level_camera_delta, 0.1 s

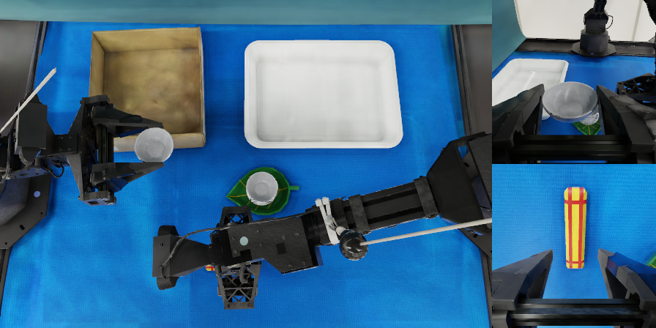R -10 753 50, 0 100 -1, -3 1 100, 46. L -130 587 201, 100 0 9, 9 0 -100, 53. Camera 798, 0 96 28, 100 0 0

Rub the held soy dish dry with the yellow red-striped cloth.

R499512500500500500499 L500500500500500500459
